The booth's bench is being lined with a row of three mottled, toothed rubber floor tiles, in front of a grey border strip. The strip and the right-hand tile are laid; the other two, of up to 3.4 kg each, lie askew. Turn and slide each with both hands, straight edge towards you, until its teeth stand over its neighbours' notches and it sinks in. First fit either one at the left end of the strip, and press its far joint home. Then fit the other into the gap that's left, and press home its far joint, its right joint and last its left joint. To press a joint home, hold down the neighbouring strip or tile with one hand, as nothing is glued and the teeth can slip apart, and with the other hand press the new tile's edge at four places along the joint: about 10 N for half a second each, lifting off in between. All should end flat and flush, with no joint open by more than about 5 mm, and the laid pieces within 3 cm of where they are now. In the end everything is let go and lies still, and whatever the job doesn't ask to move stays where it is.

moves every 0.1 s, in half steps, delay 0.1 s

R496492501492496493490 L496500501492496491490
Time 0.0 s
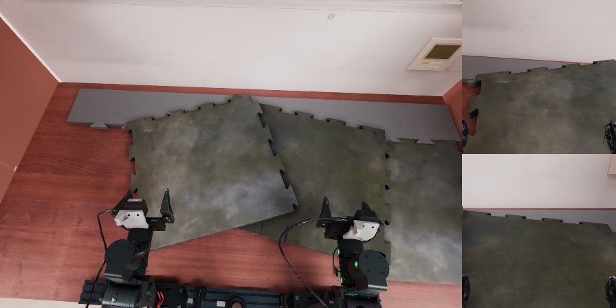C563 R570662300513513598599498487093 L440660306501510600600497499093

R491484501482494484490 L491500501484494484490
R483458507468484469495 L484494503470486468495
R475430513463476457500 L477470505468478456500
R468422528458464447500 L469460513464464447500
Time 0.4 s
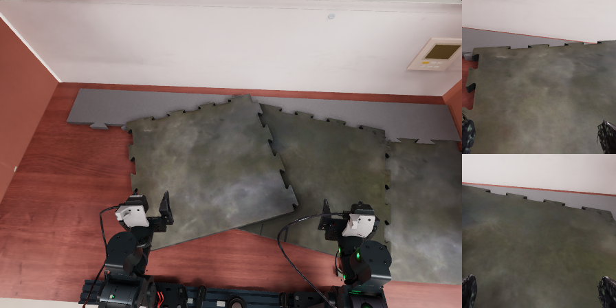C563 R568662301510533594599485494083 L440665306500530595599487504083

R464424541455456442500 L462464520462456442500
R464434556453448441500 L458470527460446439500
R459440565455442442500 L456472532462440440500
R456454574457436444500 L457476537465434445500
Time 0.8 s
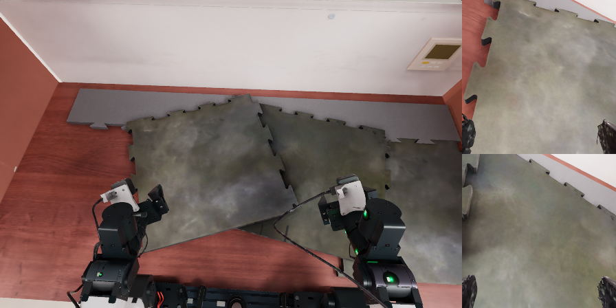C563 R563655308502563578589463527083 L435665308491560579588468534083

R452464579457432449500 L456480541466430447500
R450482585460428454500 L454488546468426454500
R447492588461424458500 L453494550469422459500
R441510588461420463500 L451504550469418465500
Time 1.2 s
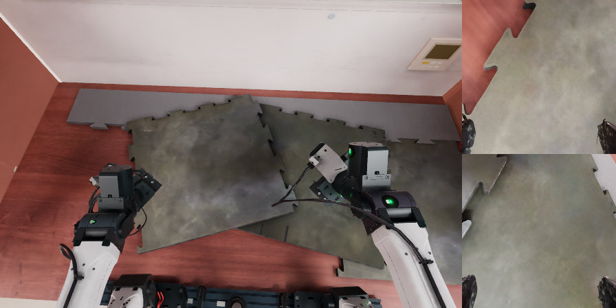C563 R557655320497585552562461568083 L430669313485584552562467571083

R437524587462418467500 L448510551470416470500
R435544580460414473500 L445520550471412478500
R434558578461414477500 L445528548469412484500
R435568566463418484500 L446534544471416491500
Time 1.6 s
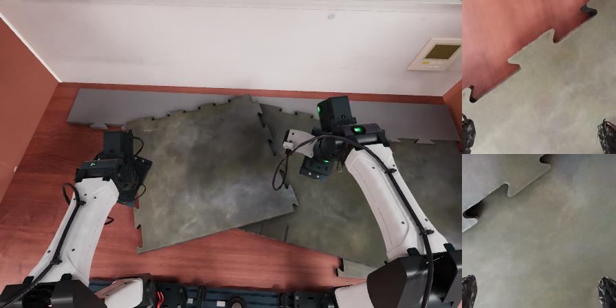C563 R549664333496597522522479595083 L424675318483596520524484596083

R437572554466422489500 L448536540474420496500
R447562536472434495500 L452532533481432500500
R453552529479444500500 L457526529486442504500
R465534518487458502500 L466516523492456506500
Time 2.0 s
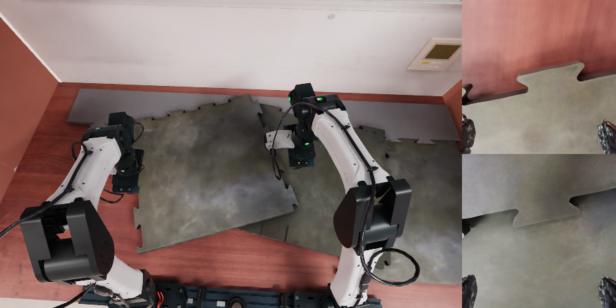C563 R541677340498600500488500599083 L419682322483598496490502599083

R471524514491468503500 L471510520496466507500
R477510507494480505500 L477502514500476508500
R481504507499488504500 L479498512502484507500
R484500503501494504500 L482494511502490507500
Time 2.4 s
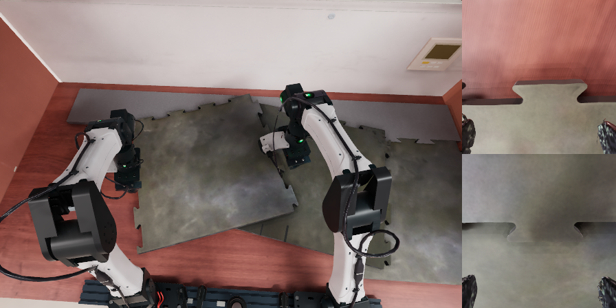C563 R540680341498600495476504597083 L417685323483598491478505597083

R484498503501496504500 L482494511502494507500
R484498503 L482494511502494507500
R484498503 L482494509501496504500
R487500502 L485496508
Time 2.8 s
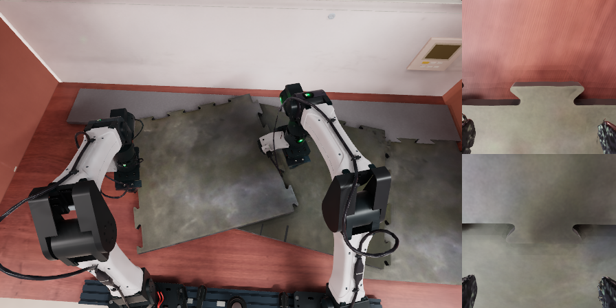C563 R539680341497600496475504597083 L416684324481598492476504597083

R494502500 L491498503
L496500501
hold
hold
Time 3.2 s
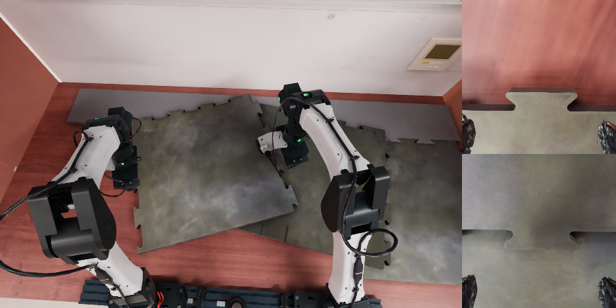C563 R538680341496600495475504597083 L415684325480598491475504597083

hold
R498510499 L497510501
R496520501 L496520501
R495534496 L496534499
R494548492 L497546495
R498556487494500498500 L500554485
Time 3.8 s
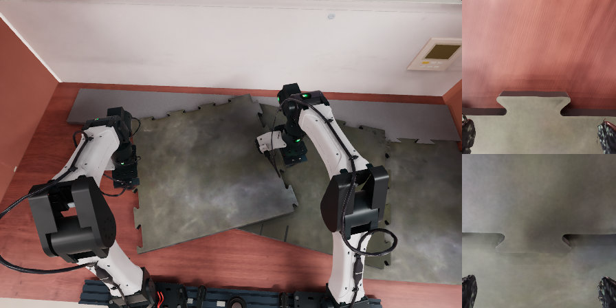C563 R537683343496600497474502597083 L414687327480598493474501597083

R500556487494500498500 L501558484494502500500
R502550486494502498500 L503552484
R502546486494502498500 L503546484
R502538486494502498500 L503538482
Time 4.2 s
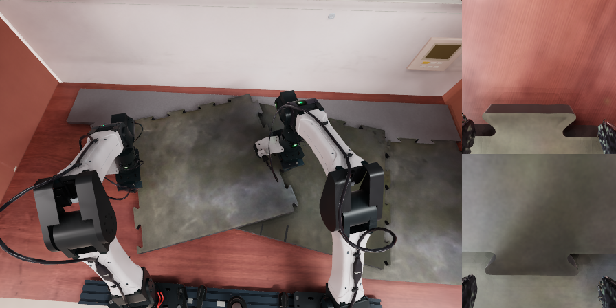C563 R536689342496600497474502596083 L414694326480598493474502597083

R502534486494502498500 L503532484
R502528486 L505526485
R502524488 L505522485
R502518488 L505518485
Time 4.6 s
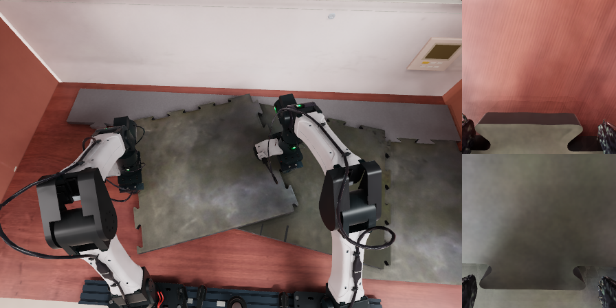C563 R536692342496600496474503596083 L414696326480598493474502597083

R502516488 L505516485
R502516488 L504514487
R502516488 L504514487
R500510492 L504510489
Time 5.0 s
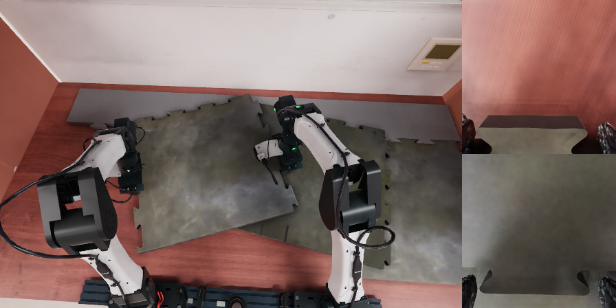C563 R537693341496600495474504596083 L414697325479597492474503597083

R501506496 L504508493
L506506495
L506504495
L505504497
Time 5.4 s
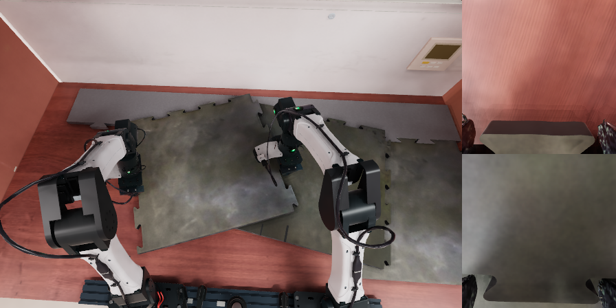C563 R537694341497600494475505597083 L413698325478597491474503597083

L507502498
L507502498
L507502498
L504502499
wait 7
R500500500500500500460 L503500499501500498460
R500500500500500500460 L502500501501500498460
